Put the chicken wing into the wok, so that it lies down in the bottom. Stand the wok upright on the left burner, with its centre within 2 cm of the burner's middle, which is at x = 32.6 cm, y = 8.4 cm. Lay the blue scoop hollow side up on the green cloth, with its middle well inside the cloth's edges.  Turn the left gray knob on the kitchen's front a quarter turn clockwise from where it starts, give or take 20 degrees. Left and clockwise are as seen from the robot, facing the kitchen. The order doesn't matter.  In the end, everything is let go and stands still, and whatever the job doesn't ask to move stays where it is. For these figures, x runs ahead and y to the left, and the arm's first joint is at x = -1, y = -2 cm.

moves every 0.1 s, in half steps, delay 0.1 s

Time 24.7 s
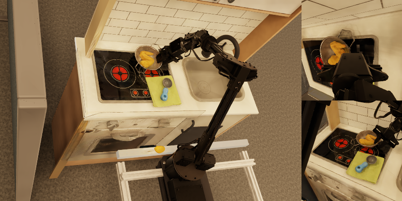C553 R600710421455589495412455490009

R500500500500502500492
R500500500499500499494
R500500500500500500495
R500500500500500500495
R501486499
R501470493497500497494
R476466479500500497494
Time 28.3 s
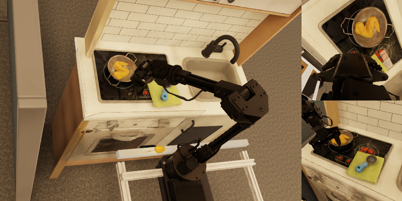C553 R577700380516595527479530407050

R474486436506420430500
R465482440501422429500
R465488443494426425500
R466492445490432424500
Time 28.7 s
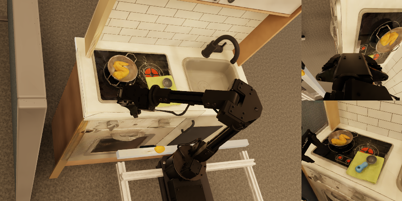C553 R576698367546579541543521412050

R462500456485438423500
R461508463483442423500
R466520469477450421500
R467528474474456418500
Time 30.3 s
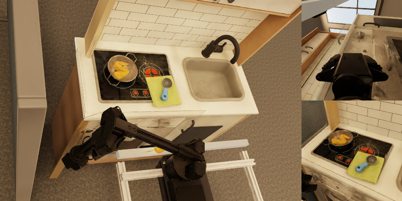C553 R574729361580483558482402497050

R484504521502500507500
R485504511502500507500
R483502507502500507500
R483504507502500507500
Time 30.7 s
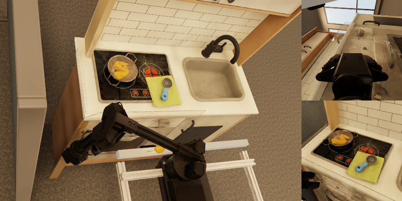C553 R574729362580483558481402497050

R483504507503500508500
R483502507503498508500
R490502505
R493500502
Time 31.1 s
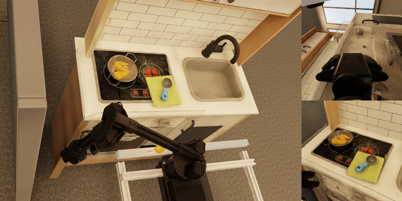C553 R572730363580485558484401497050

R496500502
hold
hold
R500500500500500500494
R500500500500500500494
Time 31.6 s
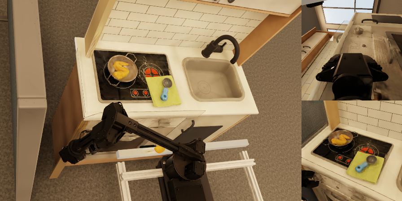C553 R572730363580485558484401496049

R499500501500500500488
R499500501500500500488
R500500500500500500488
R501498499500500500488
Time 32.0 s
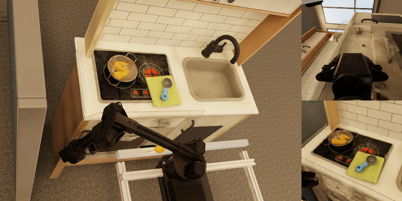C553 R572730363580485558484401496038

R501498499500500500494
R501500499499500499494
R507500498498502509494
R511498496497504521504
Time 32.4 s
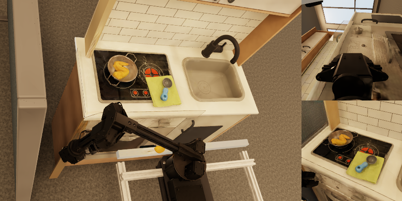C553 R572730363580485558484401496038

R508500497491504537500
R507500498489500549500
R505500497488500553500
R505500497488500556500
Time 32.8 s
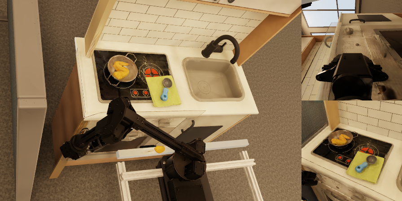C553 R572731363581514557515401503038

R506500500488498556500
R503500500488498556500
R503500500488498556500
R504500498488498559500
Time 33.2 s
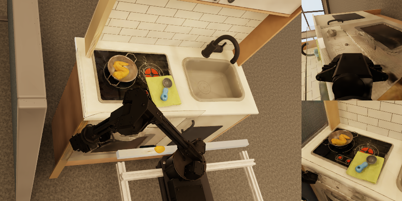C553 R572732363569549554551415511038

R504500498488500559500
R504500498486500557500
R504500498488500553500
R505498497486500549500
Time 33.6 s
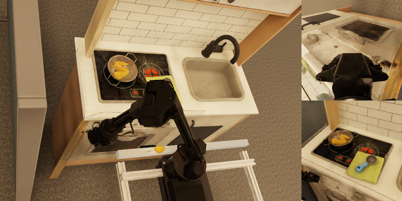C553 R571732363543575550580443517038

R505498497487502545500
R505500497488502540500
R504498496491500535500
R505498497490500529500
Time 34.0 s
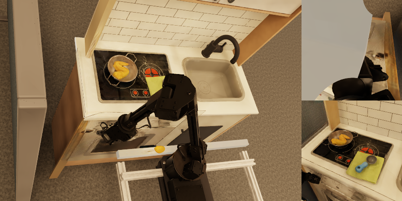C553 R570732363519587545593469520038

R505498497491502522500
R505498497494502516500
R507498498496500507500
R507498498
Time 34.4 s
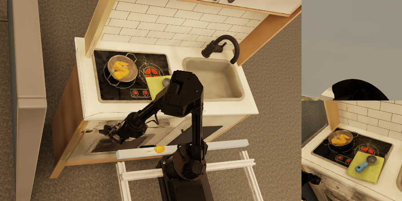C553 R570732363509590542596481521038

R507498498
R505498497
R505498497
R507498498
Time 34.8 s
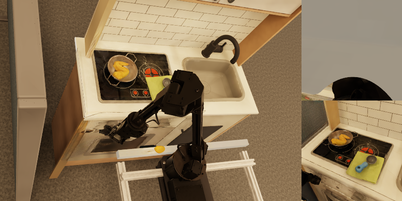C553 R570732362508591542596482521038

R507498498
R504500498
hold
R503500497
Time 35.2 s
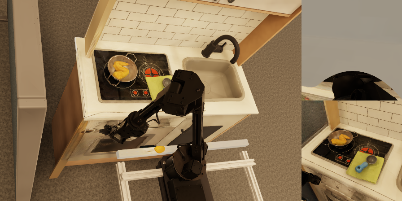C553 R570732362508591541596482521038

hold
R503500500500502500518
R501500499500500500518
R501500499500500500513
R507504498
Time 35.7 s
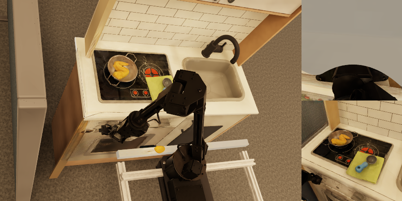C553 R569732363506591541596484521055

R504500493
R500496484497496497500
R500482482500496497500
R500470484
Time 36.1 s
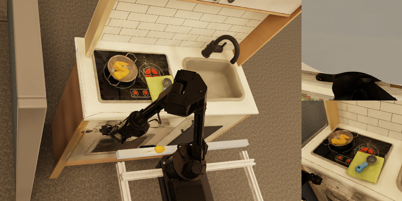C553 R570731362508591541596483521055

R497458479
R496452475
R494460479
R495470485
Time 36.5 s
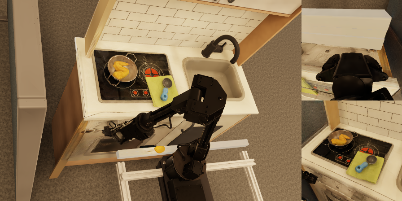C553 R569722358507591541596483521055

R499486492
R500494494
hold
R503500497
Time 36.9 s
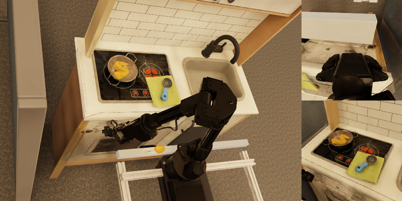C553 R569721357506591542596483521055

hold
hold
hold
hold
hold
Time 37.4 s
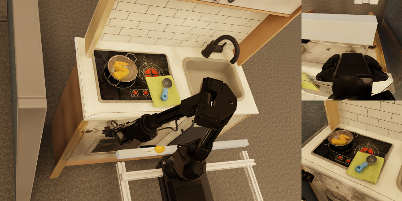C553 R569721357507591542596483521055

hold
hold
hold
hold
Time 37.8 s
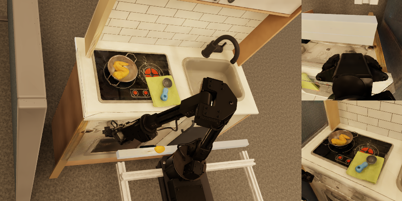C553 R569721357507591542596483522055

hold
hold
hold
hold
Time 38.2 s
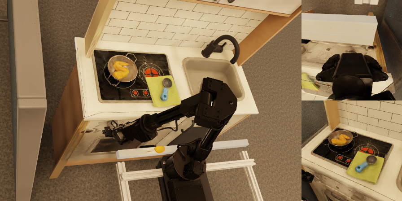C553 R569721357507591542596483522055

hold
hold
hold
hold
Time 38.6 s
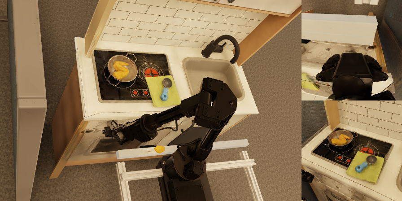C553 R569721357507591542596483522055

done
